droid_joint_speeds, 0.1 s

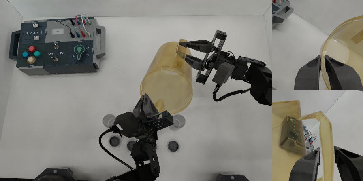R joints -2 17 26 -78 -76 0, 437 -105 290, 33 94 1, 66 -24 71, 20. L joints -72 9 36 -94 -65 15, 305 -1 224, 93 5 -36, 23 -84 49, 6. Camera 165 -3 835, 26 5 -96, 2 -100 -4

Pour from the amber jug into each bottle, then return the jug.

[-0.32, 0.12, -0.12, -0.23, -0.26, 0.33, 1.00, -0.02, 0.14, -0.62, -0.57, -0.02, 0.74, 1.00]
